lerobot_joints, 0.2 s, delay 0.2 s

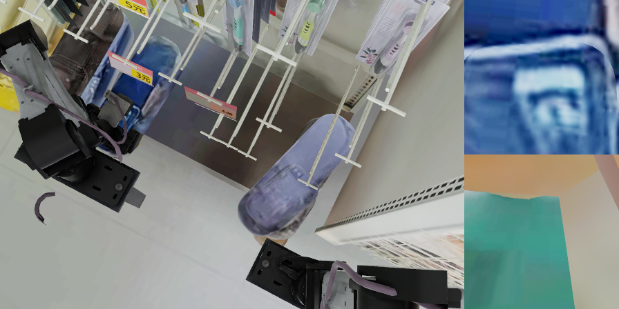R joints -65 91 94 -59 -47 -47, 267 -514 797, 83 -2 -56, -4 -100 -2, 94. L joints 56 207 67 64 25 57, 147 324 77, 47 -6 -88, -8 -100 2, 93. Camera -11 -84 1477, 16 8 -98, 46 -89 0
{"right_j1.pos": -65.0, "right_j2.pos": 91.3, "right_j3.pos": 93.6, "right_j4.pos": -59.3, "right_j5.pos": -47.4, "right_j6.pos": -46.9, "right_grip.pos": 100, "left_j1.pos": 55.9, "left_j2.pos": 207.2, "left_j3.pos": 67.1, "left_j4.pos": 64.0, "left_j5.pos": 25.2, "left_j6.pos": 56.7, "left_grip.pos": 99}

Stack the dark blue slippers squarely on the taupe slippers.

{"right_j1.pos": -65.0, "right_j2.pos": 91.3, "right_j3.pos": 93.6, "right_j4.pos": -59.3, "right_j5.pos": -47.4, "right_j6.pos": -46.9, "right_grip.pos": 100, "left_j1.pos": 54.5, "left_j2.pos": 207.4, "left_j3.pos": 67.2, "left_j4.pos": 65.7, "left_j5.pos": 24.2, "left_j6.pos": 56.0, "left_grip.pos": 100}
